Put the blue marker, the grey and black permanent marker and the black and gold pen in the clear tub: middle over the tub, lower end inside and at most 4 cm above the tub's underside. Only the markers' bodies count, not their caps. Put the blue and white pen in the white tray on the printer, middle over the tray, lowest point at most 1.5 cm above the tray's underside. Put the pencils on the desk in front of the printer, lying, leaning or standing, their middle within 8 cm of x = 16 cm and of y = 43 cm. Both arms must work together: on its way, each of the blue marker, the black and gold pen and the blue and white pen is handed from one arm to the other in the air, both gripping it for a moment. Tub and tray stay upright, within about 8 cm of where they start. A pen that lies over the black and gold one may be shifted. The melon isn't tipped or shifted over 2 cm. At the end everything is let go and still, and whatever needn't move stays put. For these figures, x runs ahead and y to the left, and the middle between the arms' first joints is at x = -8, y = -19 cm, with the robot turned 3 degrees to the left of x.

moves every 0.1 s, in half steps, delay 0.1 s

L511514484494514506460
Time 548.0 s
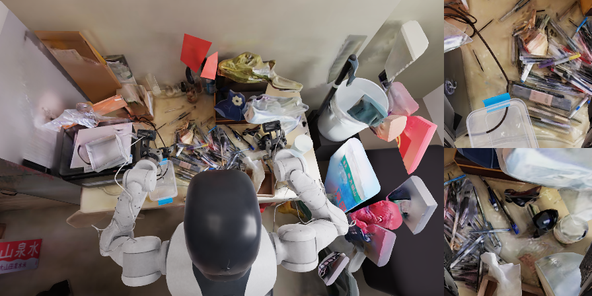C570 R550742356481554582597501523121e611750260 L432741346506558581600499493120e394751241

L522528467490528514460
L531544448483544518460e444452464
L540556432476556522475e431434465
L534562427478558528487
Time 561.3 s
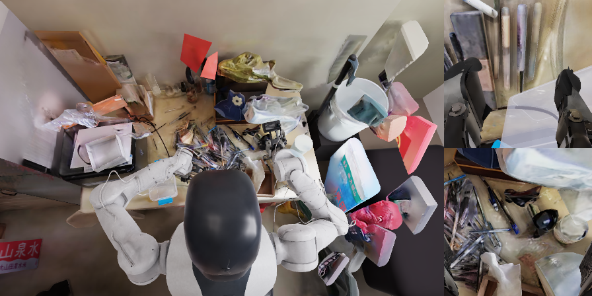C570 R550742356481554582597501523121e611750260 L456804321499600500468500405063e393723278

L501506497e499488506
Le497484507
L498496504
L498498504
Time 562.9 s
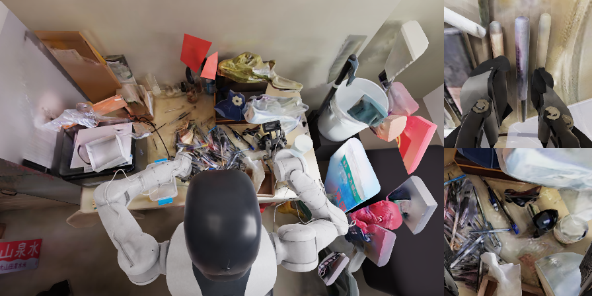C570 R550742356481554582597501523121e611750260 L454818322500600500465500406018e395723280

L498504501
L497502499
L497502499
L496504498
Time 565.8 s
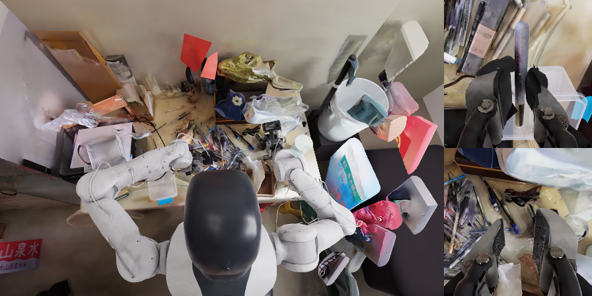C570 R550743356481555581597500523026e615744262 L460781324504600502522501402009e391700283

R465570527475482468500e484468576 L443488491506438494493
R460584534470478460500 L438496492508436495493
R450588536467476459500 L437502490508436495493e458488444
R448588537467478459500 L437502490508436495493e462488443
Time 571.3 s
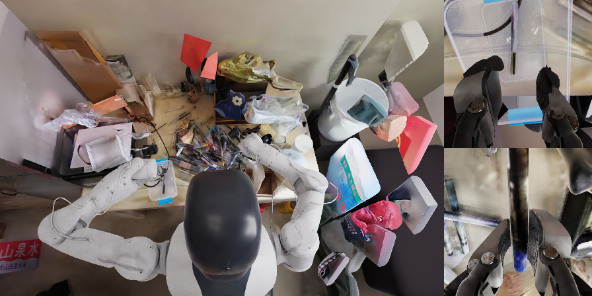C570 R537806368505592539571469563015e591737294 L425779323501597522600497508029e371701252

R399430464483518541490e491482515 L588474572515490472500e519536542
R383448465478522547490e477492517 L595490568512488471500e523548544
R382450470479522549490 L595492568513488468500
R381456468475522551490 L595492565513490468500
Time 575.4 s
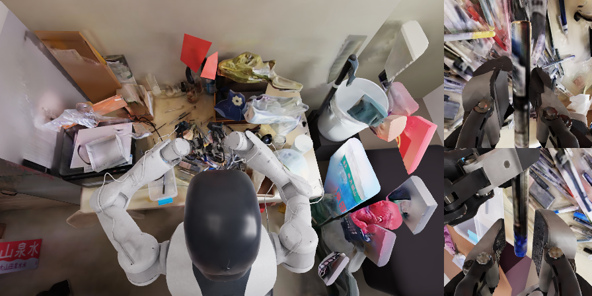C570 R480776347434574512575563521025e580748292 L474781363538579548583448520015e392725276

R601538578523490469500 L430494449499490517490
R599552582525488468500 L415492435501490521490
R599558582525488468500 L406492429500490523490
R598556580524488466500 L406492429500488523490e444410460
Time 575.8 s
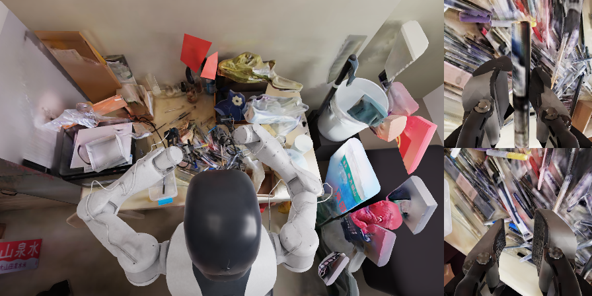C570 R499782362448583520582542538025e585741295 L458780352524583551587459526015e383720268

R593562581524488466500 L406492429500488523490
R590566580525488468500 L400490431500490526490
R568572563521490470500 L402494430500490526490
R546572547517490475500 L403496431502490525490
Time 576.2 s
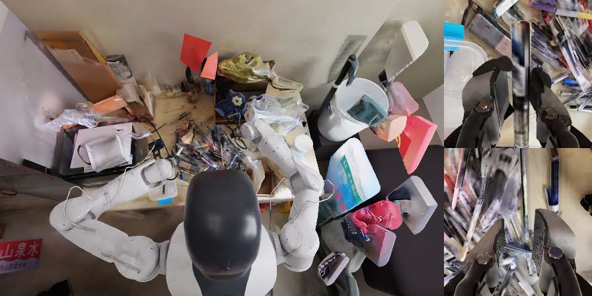C570 R516794379465588532585514551025e586737297 L438779338505586552590474534015e374702259

R521558527510492482500 L418504438500492519490
R517546515506496487500 L434510447500492514490
R507524507505498492500 L453510463499494510490
R504512500 L470508474499498506490
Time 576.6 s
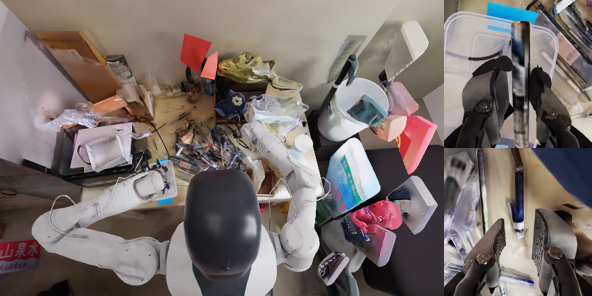C570 R521804385473588538583500556025e583737298 L422781326491585552591486540015e371693250

R503506498 L485502488
R502506496 L496502493
R502506496
R503506498
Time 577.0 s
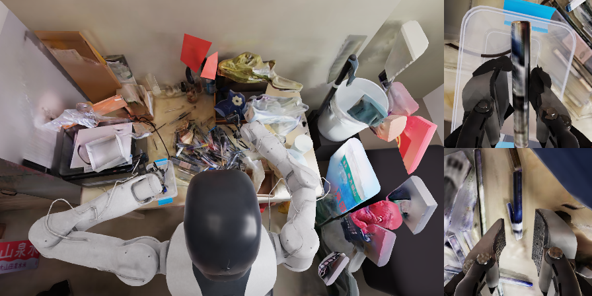C570 R521804385474589539583500556025e583737298 L419781324489585552591488540015e370692247

R504504500
R504504500
R504504500
R504504500
R503504498
R502504499
R502504499
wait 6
R495500496507498489494 L500524500
R490500495517498478494 L501548502
R477508500521496470500 L500578496
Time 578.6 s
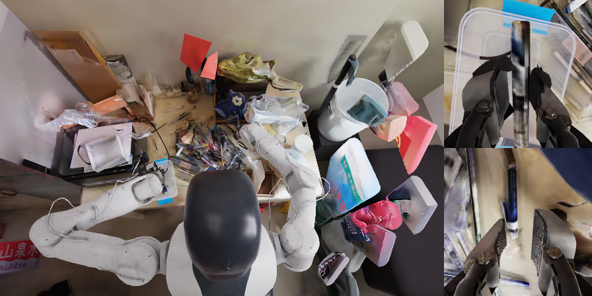C570 R522805385480588542583492556021e582738298 L420784325489584553591487540015e370693248

R471520511524496463500 L500594496
R477534519514496477500 L499600491
R487542525501498494500 L499598491e524528558
R507536522 L500580493e521522548
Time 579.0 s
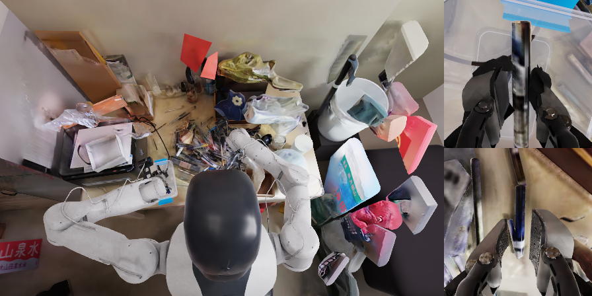C570 R517810388494585553578470556019e574739300 L420801325489584553591487540015e373698257

R503530508 L497558495
R498522501 L498536497
R500516500 L500526496
R500506500 L502514499
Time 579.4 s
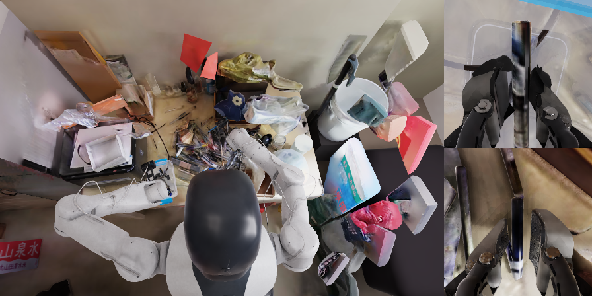C570 R518816390495585553578470555019e570740300 L419811324489585552591487540015e376701263

L502506499
hold
hold
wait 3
R499504498500500500481 L501500502500500500515
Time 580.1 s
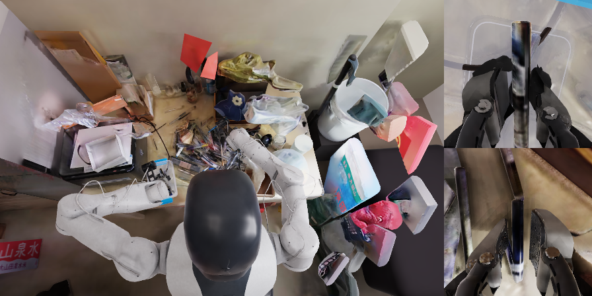C570 R517816390495585553578470555019e569740300 L419813324489585551591488540015e376702264

R499506498500500500481 L501500502500500500515
R500504500500500500491 L500474500500500500512
R500504500500500500491 L500448500
R500504500500500500491 L499414503
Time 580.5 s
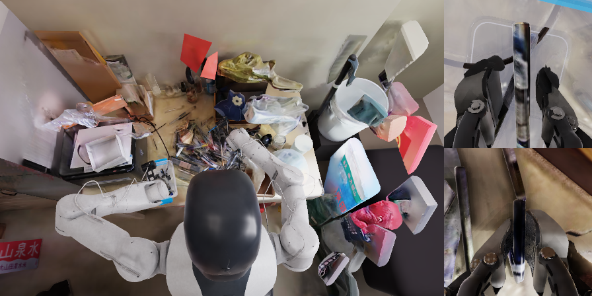C570 R517816390495585552578471555010e569740300 L420810324489585551591488540028e376700262

L499394503
R502482485 L503382505
R502458470 L507382507503502498500
R494426457500500504491 L533396526505506490500
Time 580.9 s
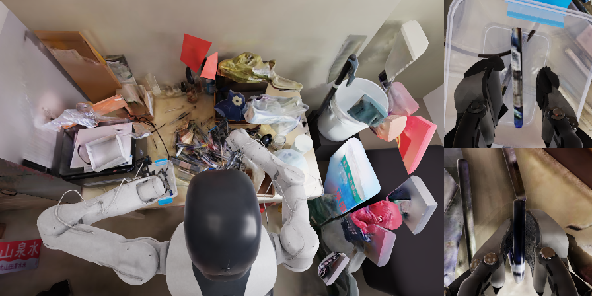C570 R518815387496586552578471555010e572740300 L420790323489586550591489540028e372693254

R488404446501502509491 L557410542505506485500
R459410443493506526491 L577440555504510481500e518466543
R437424441488512541491 L591464563507512477500e528468563
R425440441485516547491 L589480562505512478500
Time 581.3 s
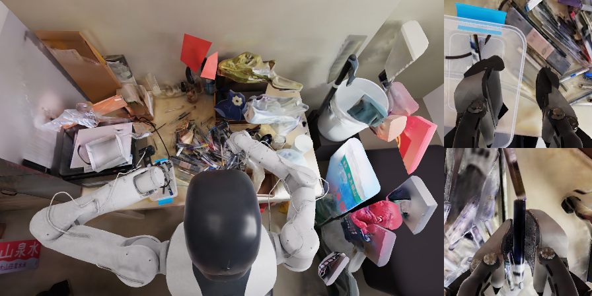C570 R513799375487587548584484552010e582738298 L433775332503585552591476535028e373687255

R420452439480516548491 L590484564502512477500
R418456441480518550491 L591486563502512477500
R416454442480518550491 L591484563504512476500
R418456441480518550491 L589490560502510477500
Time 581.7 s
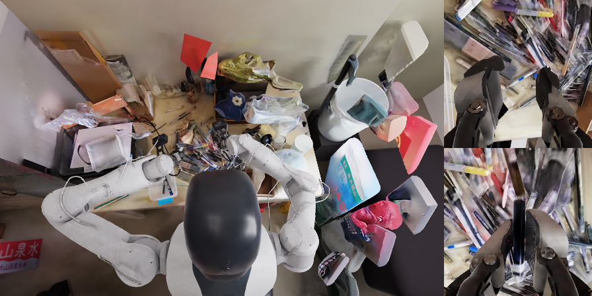C570 R496790363462585538589522540010e583744293 L453771345523581553587459526028e380685268

R416454442480518550491e474564450 L585498560502510480500
R429462448481516545491e469562451 L569520554500508486500
R441468455484514538491 L552540550500504493500e538542549
R460478471490510525491 L532546536e531542537
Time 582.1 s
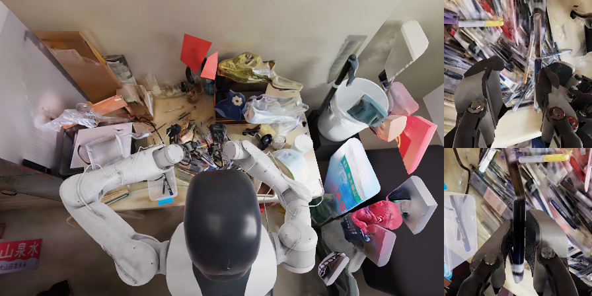C570 R481782351440573532580555525010e579755285 L469772357536577553583448519028e388687279

R471482480495506518491 L523542526
R489490493496504509491 L513530518
R497494499 L509520514
R500496504 L503510508
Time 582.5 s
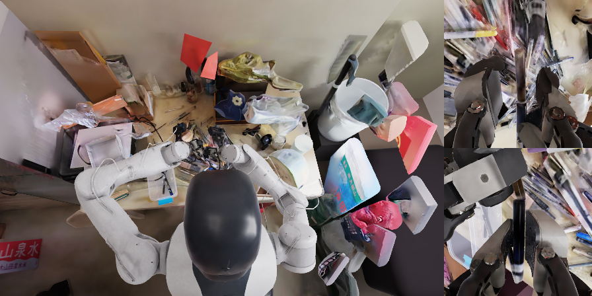C570 R476779347434568531574564519010e576759281 L473779362537577552583447520028e393693285

R499496503 L501504502
R502496503
R502496503
R502496503
R502496503
R502496503
R502498503
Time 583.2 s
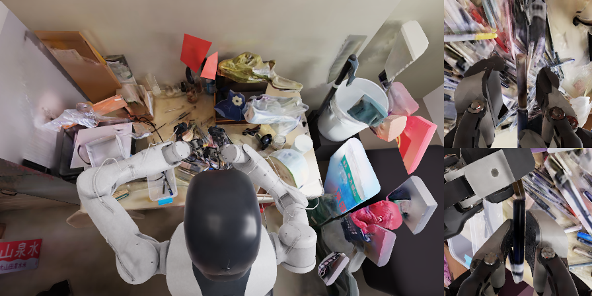C570 R476779347433568531574564519010e576759281 L474780362537577552583447520028e394694285

hold
hold
L500500500500500500473
L500500500500500500473
L500500500500500500485
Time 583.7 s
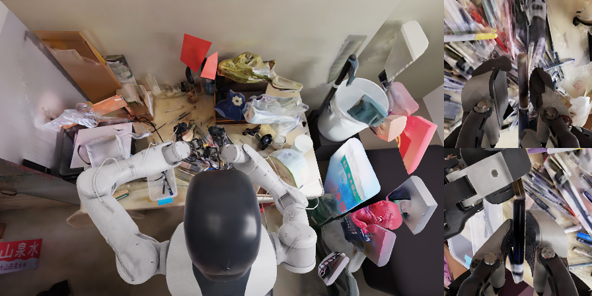C570 R476779347433568531574564519010e576759281 L474780362537577553583447519012e394694285

L496502500500500500493
L496502500500500500493
L496502500500498500493
L496502498
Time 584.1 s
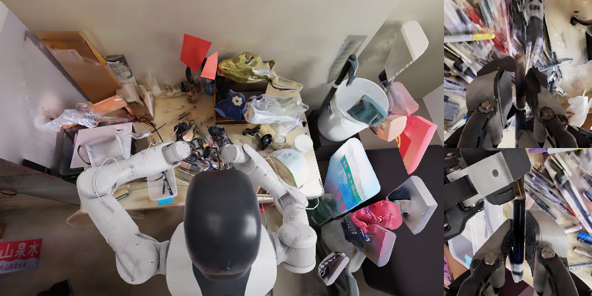C570 R476779347433568531574564519010e576759281 L474780363537576553582447519008e394694286

L496504498
L496504498
L496504498
L494504499
L494504499
L496502498
L496502498
L496504498
L496504498
L496502498
L496502498
L496504498
R500500500500500500514 L497504499
R500500500500500500511 L497502499
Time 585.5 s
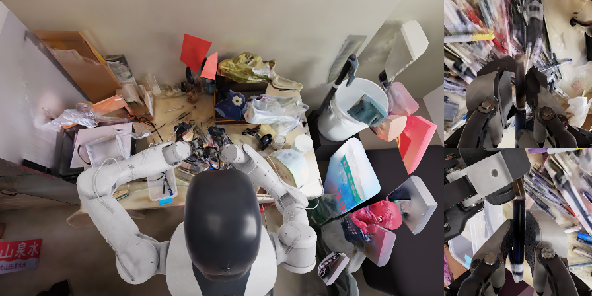C570 R476779347433568531574564519011e576759281 L474780363537576553582446519008e394694285

R500500500500500500508 L497502499
R497500495
R497500495
R495500496
R510488489
R524476485
